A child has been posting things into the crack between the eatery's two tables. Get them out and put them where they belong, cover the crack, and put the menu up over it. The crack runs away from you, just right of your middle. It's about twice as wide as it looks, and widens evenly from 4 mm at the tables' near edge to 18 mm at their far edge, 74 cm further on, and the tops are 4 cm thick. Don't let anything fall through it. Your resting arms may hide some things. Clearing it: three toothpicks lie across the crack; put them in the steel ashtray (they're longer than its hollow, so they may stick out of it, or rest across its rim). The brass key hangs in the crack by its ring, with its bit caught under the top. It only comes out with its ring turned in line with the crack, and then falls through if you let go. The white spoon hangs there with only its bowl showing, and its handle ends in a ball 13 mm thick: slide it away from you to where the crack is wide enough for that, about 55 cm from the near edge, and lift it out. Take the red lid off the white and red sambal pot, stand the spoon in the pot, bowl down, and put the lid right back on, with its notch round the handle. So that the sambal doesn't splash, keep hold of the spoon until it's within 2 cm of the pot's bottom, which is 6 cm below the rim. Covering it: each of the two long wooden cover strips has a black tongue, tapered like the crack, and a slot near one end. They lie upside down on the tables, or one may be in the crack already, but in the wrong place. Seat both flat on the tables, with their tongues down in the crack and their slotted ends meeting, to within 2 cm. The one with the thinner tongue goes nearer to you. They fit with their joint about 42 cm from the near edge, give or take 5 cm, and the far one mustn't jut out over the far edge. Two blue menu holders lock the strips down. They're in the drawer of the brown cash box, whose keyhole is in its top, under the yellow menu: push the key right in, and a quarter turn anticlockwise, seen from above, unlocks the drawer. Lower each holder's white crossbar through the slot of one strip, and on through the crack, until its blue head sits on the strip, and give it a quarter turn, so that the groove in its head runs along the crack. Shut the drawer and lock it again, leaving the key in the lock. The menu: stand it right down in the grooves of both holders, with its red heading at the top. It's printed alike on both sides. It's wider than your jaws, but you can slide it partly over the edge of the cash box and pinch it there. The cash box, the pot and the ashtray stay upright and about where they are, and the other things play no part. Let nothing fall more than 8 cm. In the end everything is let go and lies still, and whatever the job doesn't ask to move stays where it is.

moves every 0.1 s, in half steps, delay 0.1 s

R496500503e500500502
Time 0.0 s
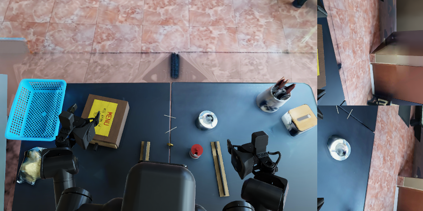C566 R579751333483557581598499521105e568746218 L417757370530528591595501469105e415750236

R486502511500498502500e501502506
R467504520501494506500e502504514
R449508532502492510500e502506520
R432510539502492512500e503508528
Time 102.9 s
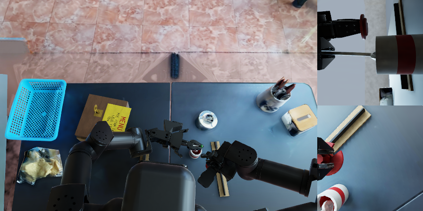C566 R556784305499600499422500562013e619688264 L545773324596502473527494596005e433724311

L502512498505500503496e493508493
L501512496505500505496e493508493
L500510500505498503496
L500508498504500501496
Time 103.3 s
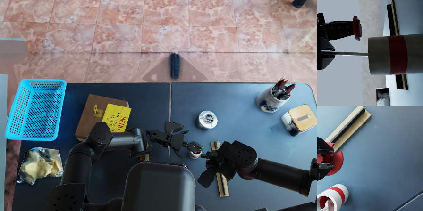C566 R556784305499600499422500562013e619688264 L545776323596506473528490596005e433725310

L502510498507500503496
L502514498507500503496
L502512498505500503496
L502512498505500503496
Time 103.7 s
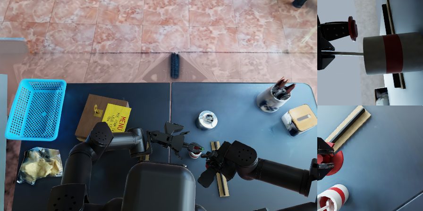C566 R556784305499600499422500562013e619688264 L546778322596508473528487595005e433725310

L501514494507500505496
L500510498e493506495
Le493506495
L499498504
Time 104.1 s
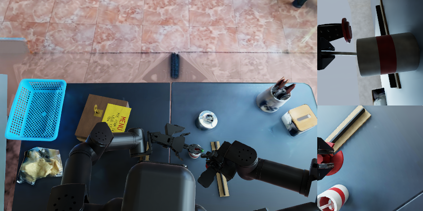C566 R556784305499600499422500562013e619688264 L546780321596511473528485595005e433725310

hold
hold
hold
L498500500500500500540
L498500500500500500540
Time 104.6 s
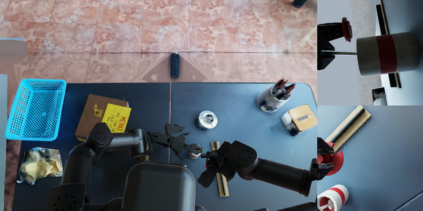C566 R556784305499600499422500562013e619688264 L546780322596511474528485595012e433726310

L500500500500500500540
L500500500500500500526
L500500500500500500514
L500500500500500500507
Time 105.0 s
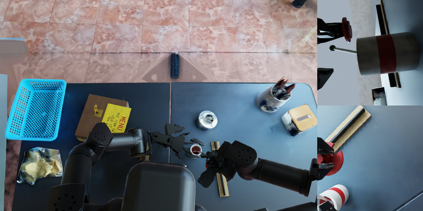C566 R556784305499600499422500562013e619688264 L546780322596511474528485595055e433726310

hold
hold
hold
hold
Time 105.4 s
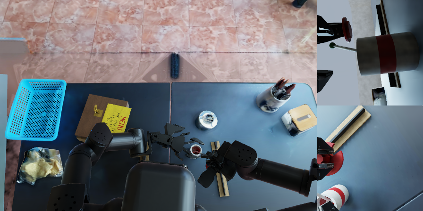C566 R556784305499600499422500562013e619688264 L546780322596511474528485595057e431725310

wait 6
L480498504
L463496509
L442494519502500502500
L435490520503500504500
L431488523503500506500
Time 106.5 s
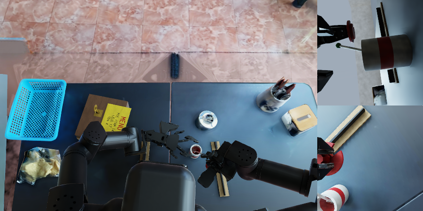C566 R556784305499600499422500562013e619688264 L536778325596512475527484595057e425723311

L455492512
L455492512503500504500
L446492514503500506500
L439492523505498507500
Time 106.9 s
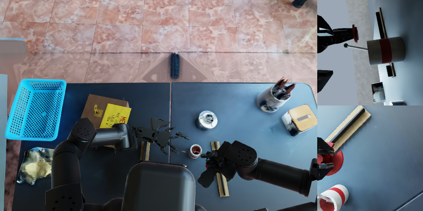C566 R556784305499600499422500562013e619688264 L525777329596516476527483595057e417718312

L456492514505500505500
L465494510
L469496508501500504500
L473496509
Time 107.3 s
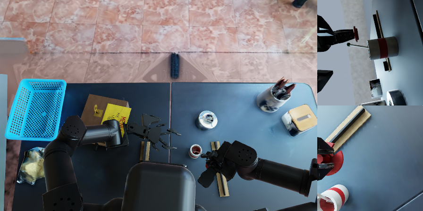C566 R556784305499600499422500562013e619688264 L517775332595519476527482595057e410714312

L479496506502500502500
L484498503
L484498503502500502500
L485498505
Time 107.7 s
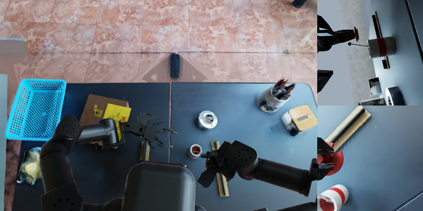C566 R556784305499600499422500562013e619688264 L514774333595520477527481594057e408713312

L485500505
L486500502500500502500
L491500504e497488505
hold
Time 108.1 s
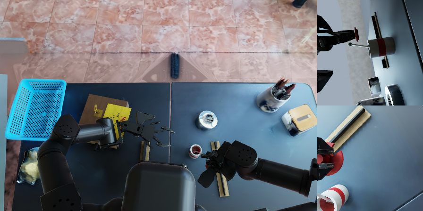C566 R556784305499600499422500562013e619688264 L511774334595521477526481595057e406712312

hold
hold
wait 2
R479502506500494500490
R459504511500486500490
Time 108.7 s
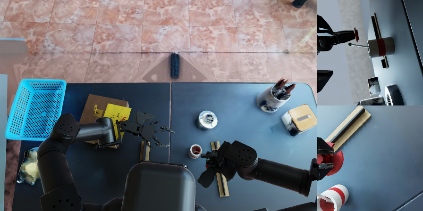C566 R553785305499600499420500560013e618689268 L511774334595521477527481594057e406711313

R440506519500480500490
R433506522500476500490
R427506523500474500490
R438506538500472500490
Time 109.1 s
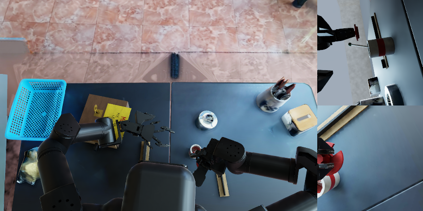C566 R542786309499600499412500548013e612691278 L511774334595521477527481594057e406711313

R446506552500472500490
R461502554502478500490
R483492554502478500490
R505484550502478500490
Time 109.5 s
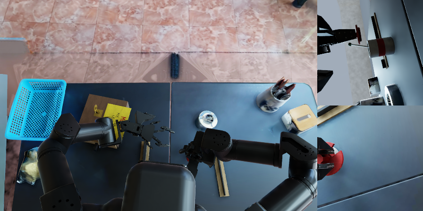C566 R534786317499600497405500531013e605691289 L511774334595521477527481594057e406711313

R512482553502482500490
R509486539502486500490
R511498526502490500490
R515508514500492500490
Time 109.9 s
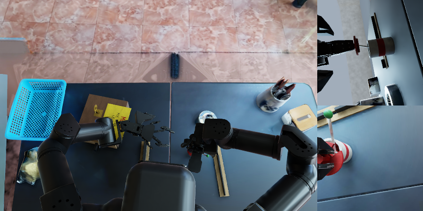C566 R536784324499600499402500520013e604689292 L511774334595521477527481594057e406711313

R518512509500492498490
R516510507500494498490
R511508506500494500490
R509506504
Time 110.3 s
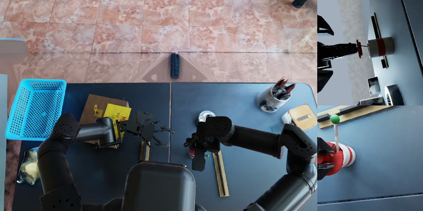C566 R539786325499600498401500515013e603688292 L511774334595521477527481594057e406711313

R509506504500496498490
R509506504502496498490
R509508504502496500490
R504504501
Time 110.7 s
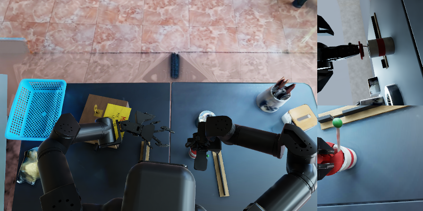C566 R540787326500600499401500512013e603688292 L511774334595521477527481594057e406711313

R504502501
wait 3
R502502502
R500506500500502500490
R500508498502506500490
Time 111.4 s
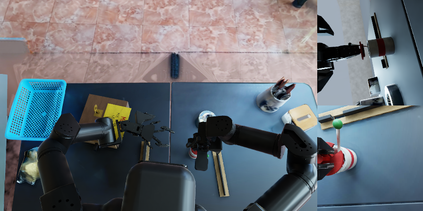C566 R541787326500600499401500513013e603689292 L511774334595521477527481594057e406711313

R497512496504508499490
R497510492
R497508492500502498490
R499508494500504498490
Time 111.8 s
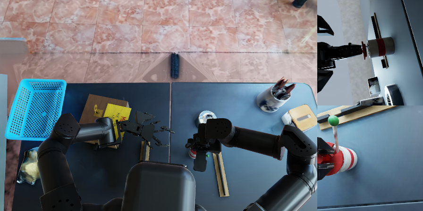C566 R541789326501600501401501517013e604690291 L511774334595521477527481594057e406711313

R497510494
R497510494
R497508496
R498508498
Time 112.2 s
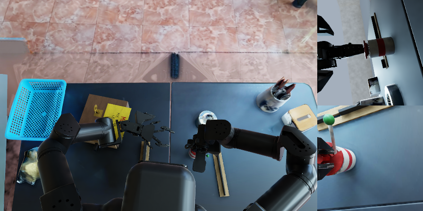C566 R541790325501600501402501518013e603690291 L511774334595521477527481594057e406711313

R498510500
R498510500
R498510498
R498510498
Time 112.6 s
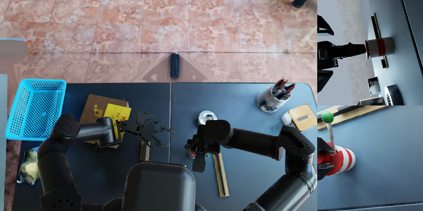C566 R541791326501600501402501518013e603691292 L511774334595521477527481594057e406711313

R500508498
R500500500
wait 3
R500500500500500500521
R500500500500500500521
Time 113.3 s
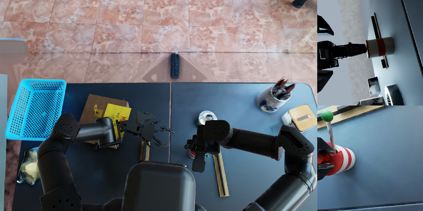C566 R541792326501600501402501518015e603691292 L511774334595521477527481594057e406711313

R500500500500500500518
R500500500500500500506
hold
hold
